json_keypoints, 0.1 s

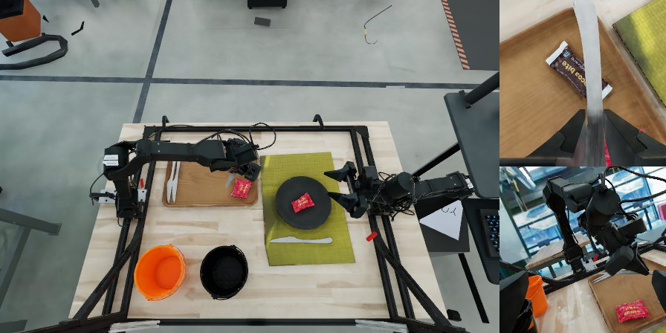R 15 -224 236, 16 98 15, 92 -10 -37, 80. L 154 55 98, 41 -22 -89, -48 -88 0, 11. Camera -254 5 919, 44 1 -90, -1 -100 -2
{"right": {"points": [-4.8, -341.5, 218.9, -31.2, -219.3, 254.6, 61.1, -229.4, 217.9]}, "left": {"points": [105.4, 80.8, 204.8, 146.7, 41.2, 98.1, 161.5, 68.4, 98.3]}}

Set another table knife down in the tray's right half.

{"right": {"points": [-4.8, -341.4, 218.8, -31.3, -219.3, 254.5, 61.0, -229.4, 217.9]}, "left": {"points": [103.6, 86.7, 205.1, 149.2, 53.1, 98.8, 158.3, 70.9, 99.0]}}
